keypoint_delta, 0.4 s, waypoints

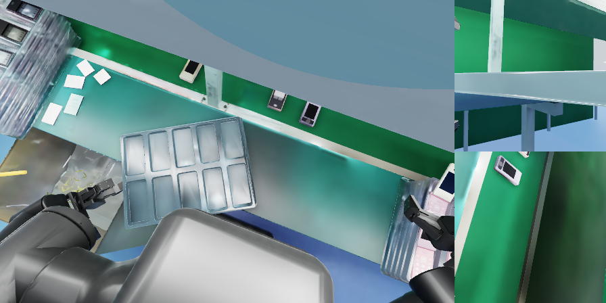R 470 588 26, 8 60 80, 99 0 -10, 107. L -359 832 79, 86 0 50, 0 100 0, 84. Camera 850, 0 98 22, 100 0 0

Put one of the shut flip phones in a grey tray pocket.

R500500500500500500500500500 L491498495500507500501498500
